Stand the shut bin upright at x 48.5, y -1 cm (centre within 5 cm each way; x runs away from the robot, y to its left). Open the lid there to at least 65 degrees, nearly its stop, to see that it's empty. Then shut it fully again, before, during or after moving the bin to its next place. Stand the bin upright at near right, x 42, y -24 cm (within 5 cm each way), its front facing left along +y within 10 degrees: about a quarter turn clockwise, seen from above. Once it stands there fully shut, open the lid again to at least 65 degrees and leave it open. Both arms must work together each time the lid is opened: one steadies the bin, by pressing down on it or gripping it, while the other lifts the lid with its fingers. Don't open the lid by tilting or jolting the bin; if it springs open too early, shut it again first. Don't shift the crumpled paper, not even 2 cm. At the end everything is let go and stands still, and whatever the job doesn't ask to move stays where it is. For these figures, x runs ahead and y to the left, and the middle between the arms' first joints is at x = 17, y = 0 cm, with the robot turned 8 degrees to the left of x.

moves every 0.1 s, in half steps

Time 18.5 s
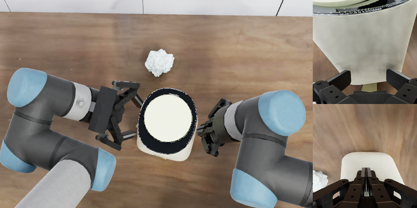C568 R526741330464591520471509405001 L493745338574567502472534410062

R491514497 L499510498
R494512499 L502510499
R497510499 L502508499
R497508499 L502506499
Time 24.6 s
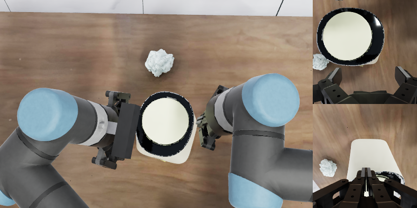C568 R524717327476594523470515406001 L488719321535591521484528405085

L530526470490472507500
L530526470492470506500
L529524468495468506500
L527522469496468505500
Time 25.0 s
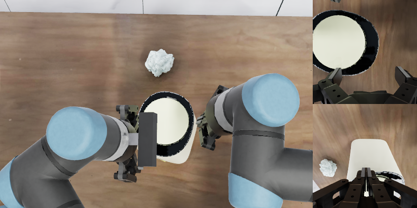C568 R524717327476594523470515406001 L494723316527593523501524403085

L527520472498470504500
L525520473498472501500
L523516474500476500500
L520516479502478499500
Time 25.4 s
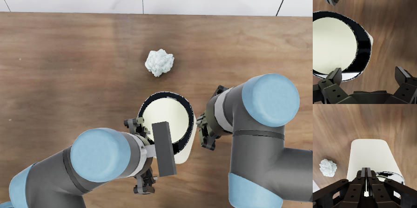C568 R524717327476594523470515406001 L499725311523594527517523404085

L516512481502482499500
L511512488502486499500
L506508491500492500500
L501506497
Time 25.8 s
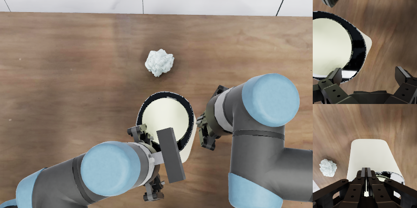C568 R524717327476594523470515406001 L501726309522593529525524406085

L499504498
L499504498
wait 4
R497502502502498499499 L500504500
R493506505
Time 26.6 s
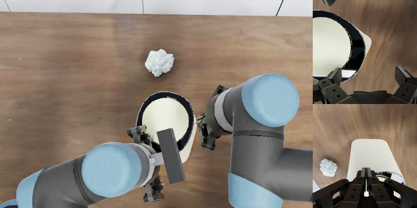C568 R524717327476594523471516406001 L501727309521593529525524406085

R492508506500494500499 L501504502500498500500
R492510506
R493510505499494498499
R494508502
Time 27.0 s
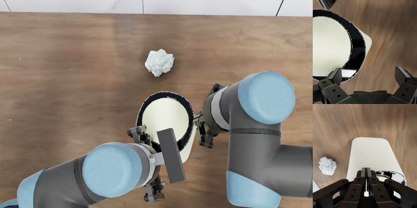C568 R523718328476594523474516405001 L501727309521593529526524406085

R497508502 L502502499
R498508504 L503504501
R501510504 L501504502
R499510503
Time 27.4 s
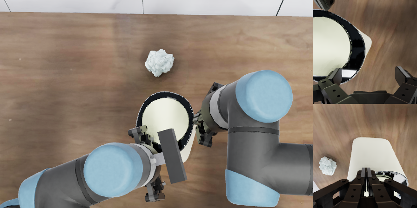C568 R523718329476594523474517405001 L501727309521593529526524406085

R500510500
R497508499 L500502500
R499508498 L500504500
R499506498 L500504500
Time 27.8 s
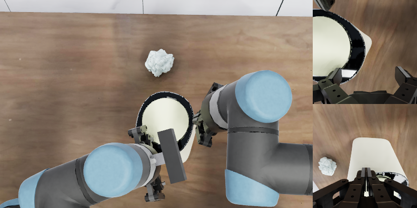C568 R523719329476594523474516405001 L501728309521593529526524406085

R501508497 L501504502
R501508497 L501504502
R499506498 L501504502
R499504498 L498504501
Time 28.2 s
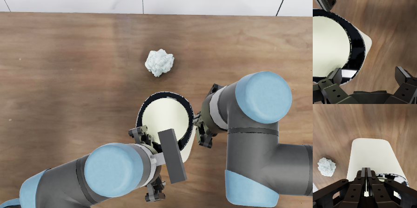C568 R523720329476595522474516405001 L501728309521593529526524406085

R499504498 L498506501
R499504498 L498504501
R499504498 L501504502
R499504498 L501504502
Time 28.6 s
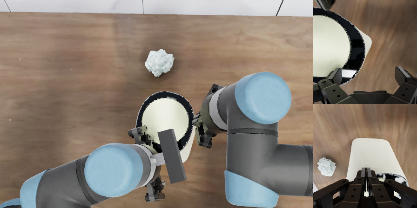C568 R523720329476594523474516405001 L501729309521593529526524406085

R501504497
R501504497
R501506497 L498504501
R499506498
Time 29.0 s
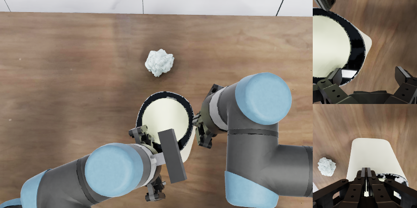C568 R523720329476594523474517405001 L501729310521593530526524406085

R501504497
R501504497
R501504497
R501506497
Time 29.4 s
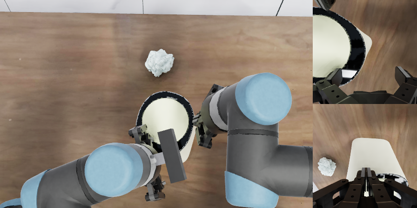C568 R523720329476594523474517405001 L501730310521593530526524406085

R501504497
R501504497
R501504497
R501504497
R501504497
R501504497
R501504497
R501504497
R501504497 L501492497
R501504497 L499484496
R501504497 L497488492506512508500
R501504497 L497496492510526515500
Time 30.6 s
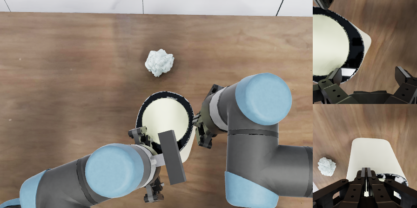C568 R523720329476594523474517405001 L501729309519594530522526406085

R501504497 L499502491516536520500
R501504497 L500502493515536519500
R501504497 L500502493515536519500
R501504497 L498504494514536520500
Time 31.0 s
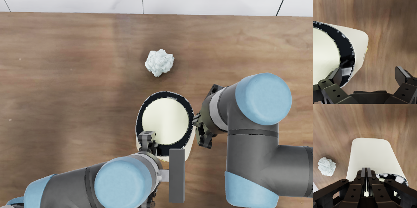C568 R523720329476594523474517405001 L500731307514593534496535406085

R499506496 L499504491516536520500
R499506496 L499504491516536520500
R499506496 L501508497511522512500
R499506496 L502514503505510504500
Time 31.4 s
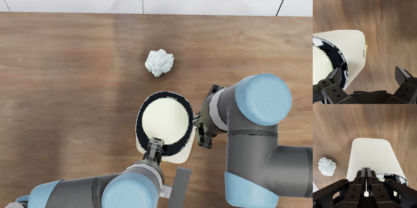C568 R523720329476594523474517405001 L499733306510592539476540412085

R499506496 L504510509
R499506496 L506502508
R499506496 L505494511
R499506496 L506492513
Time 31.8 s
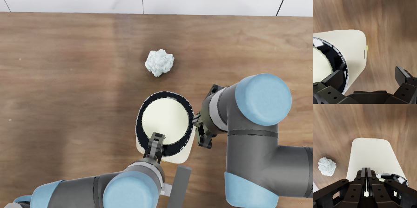C568 R523720329476594523474517405001 L500734308510591539475541412085

R499506496 L507490514
R499506496 L507488514
R499506496 L507486510
R499506496 L506484505505500497500
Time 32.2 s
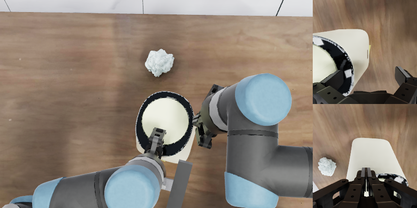C568 R523720329476594523474517405001 L500733310510591539475541412085

R499506496 L507480503507500495500
R499506496 L505478504507500495500
R499506496 L503474505
R499506496 L505468504
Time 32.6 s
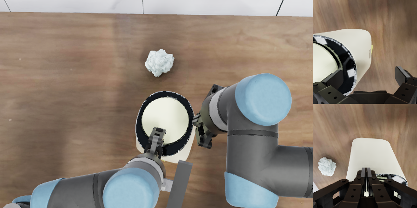C568 R523720329476594523474517405001 L500731310511590541476543413085

R499506496 L506462505
R499506496 L506462505
R499506496 L505470507
R499506496 L505472504
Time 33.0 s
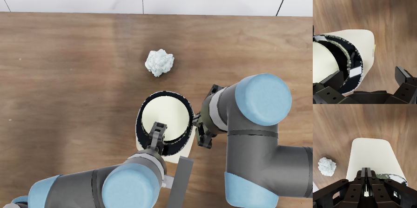C568 R523720329476594523474517405001 L500727310511590542476543413085

R499506496 L505472507
R499506496 L506472505
R499506496 L505474507
R499506496 L505476504
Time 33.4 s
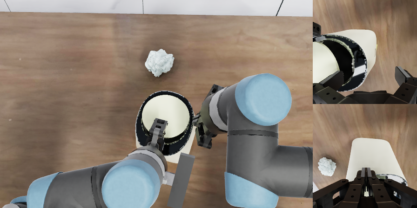C568 R523720329476594523474517405001 L501724311511590542476543413085

R499506496 L503474505
R499506496 L505476504
R499506496 L503482505
R499506496 L503484501
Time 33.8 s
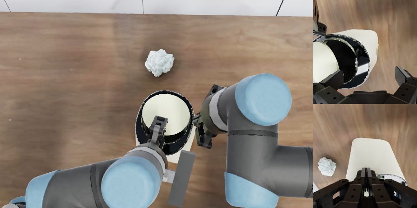C568 R523720329476594523474517405001 L501721311511590542476543413085

R499506496 L502484499503500498500
R499506496 L502482496
R499506496 L503484498505500497500
R499506496 L503484498
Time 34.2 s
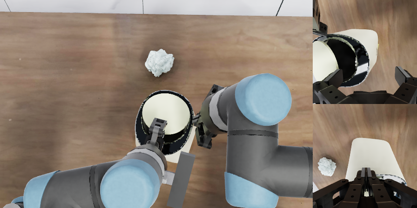C568 R523720329476594523474517405001 L500720311511590543476544414085

R499506496 L503484498
R499506496 L503484498503500498500
R499506496 L503486498
R499506496 L503486498
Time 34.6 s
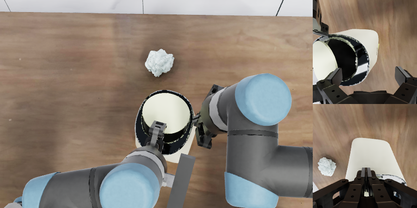C568 R523720329476594523474517405001 L500719310511589544476545414085

R499506496 L503486498504500495500
R499506496 L503484498
R499506496 L503486498
R499506496 L502488499
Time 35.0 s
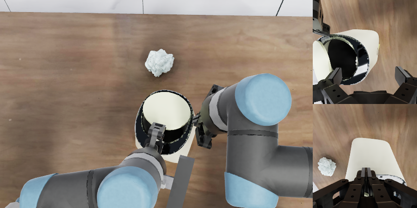C568 R523720329476594523474517405001 L500718310512589545476546415085

R499506496 L502486499503500498500
R501506497 L502486499
R501506497 L502484496
R499506496 L503486498502500496500
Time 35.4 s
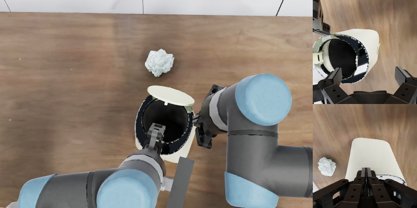C568 R523720329476594523474517405001 L500718309511588546476547415085

R499506496 L503486498
R499506496 L503488501
R502506496 L503490501
R502506496 L503490501
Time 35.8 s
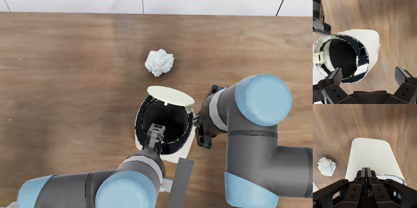C568 R523720329476594523474517405001 L500717309512588546476548415085

R501506497 L503490501
R499506496 L503494501
R501506497 L503496501
R501506497
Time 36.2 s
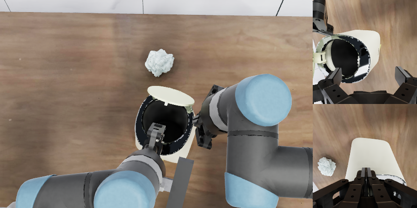C568 R523720329476594523474517405001 L500716309513588547477548416085

R501506497
R501506497
R501506497
R501506497
R501506497
R505496494498506501499 L501504504498502501466
R509484492498514501499 L500506507496502501466
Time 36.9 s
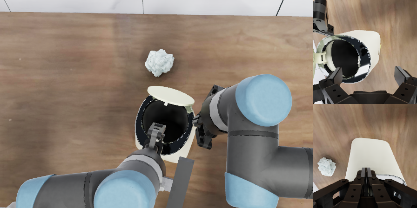C568 R523719328476594523472517405001 L501716309513588546476548415076

R509482492498514501499 L500506507496502501467
R515482494497508499499 L500508507496502501483
R521484495 L498510508494504502500
R529484500499492498499 L498512511493504500500
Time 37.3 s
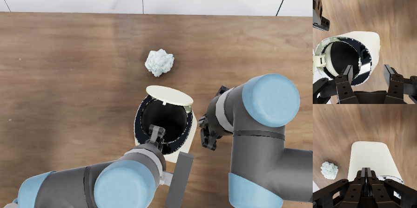C568 R526717327477595523468515406001 L501717311514589543475545414051

R527488503499482498499 L498514511491504501500
R527490511497468495499 L499512513493504500500
R526492513493462493499 L498514511492504503500
R527494515492458491499 L498512511494504502500
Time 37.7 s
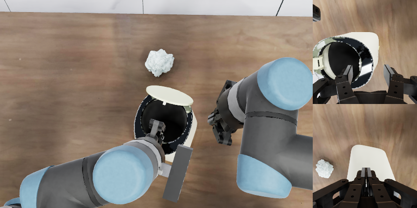C568 R531716328477596515487512402001 L501719313514591539472541413051

R528496512492458491499 L500514510492504503500
R526496513494456492499 L499512513491504501500
R527496515494456492499 L499512513491502501500
R529496517493456493499 L498510511493502500500
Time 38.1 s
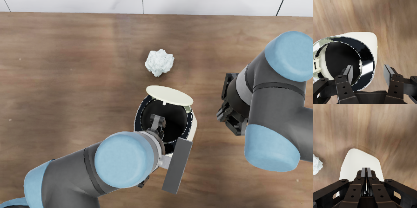C568 R535716330479598505515508401001 L501721315514593534470537412051

R530496516492458491499 L500510510493504500500
R529496514492458491499 L501518509
R529496514492458491499 L502526511
R527494515493456493499 L501530509
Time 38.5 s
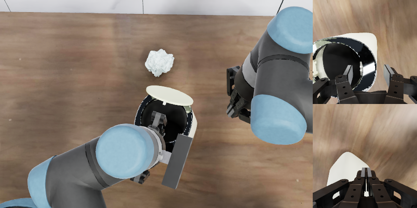C568 R541716333484599494540501408001 L501724316515594531469534411051

R527494515493456493499 L501530509
R527496515493456493499 L500528507
R527496515492456491499 L499526506
R527496515492456491499 L497516502
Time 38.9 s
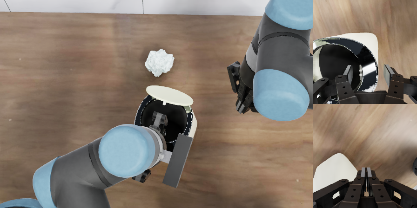C568 R546715335492599485563494423001 L502728318515594531469535411051

R527496515493456490499 L497510499
R527496515494458492499 L497506499500500500460
R527496515493456493499 L497504499500500500460
R527496515493456493499 L497504499498500501460
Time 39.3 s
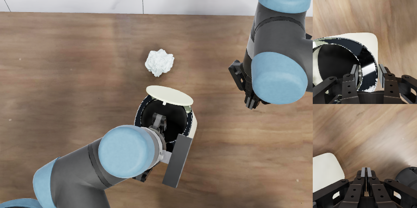C568 R551715337501598480581487443001 L501729318515594531469535411032

R527496515492456491499 L497502499498500501467
R527496515492458491499 L500500500500500500469
R526494516492458491499 L500500500500500500469
R518496512497472495499 L500500500500500500469
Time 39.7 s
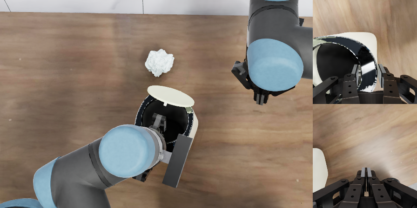C568 R555715339512596476592480467001 L501729318515594531469534411031

R517496510497474495499
R517496510497474495499 L500498500
R518496512494472495499
R517496510497474495499 L500496500
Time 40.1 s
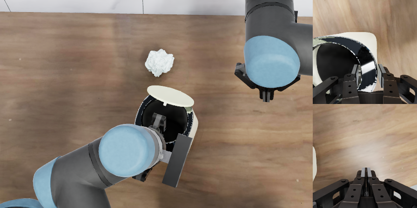C568 R558715341518595476596477482001 L501729318515594531469534411031

R515496511497476495499 L500494500
R515496511497474495499 L500492500
R511498509495480496499 L500492500
R512488506499490498499 L501484502
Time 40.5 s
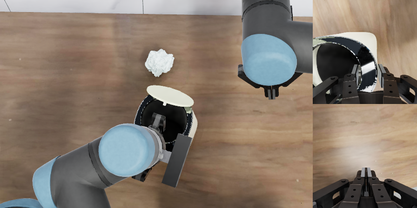C568 R561715342524594476597474495001 L501729318514594531469534411031

R511476505 L501476502
R512466504 L503466501
R511466502 L503466501
R508476502 L503474501
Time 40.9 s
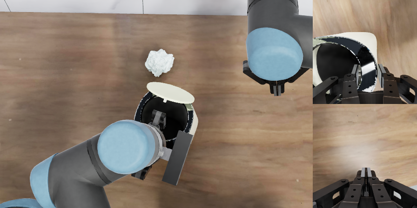C568 R563710342524594476597474496001 L501724318514594531469534411031

R504488502 L501486502
R501496502 L501494502
R501496502 L501494502
R501496502 L501494502
R501496502 L501494502
hold
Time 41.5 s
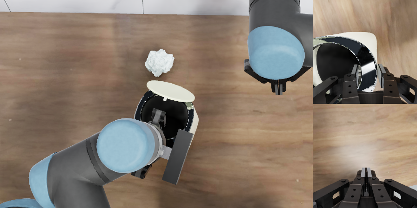C568 R563709342524594476597474496001 L501723318515594531469534411031

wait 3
L504500499
L511500498499508503490
L522500497498518504490
L535500495496530505490
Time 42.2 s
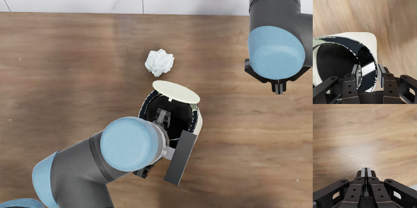C568 R563709343524594477596474496001 L504723318515594529462533413031

L547500494495538503490
L556500493495546503490
L563502493495552503490
L569504494496556505490
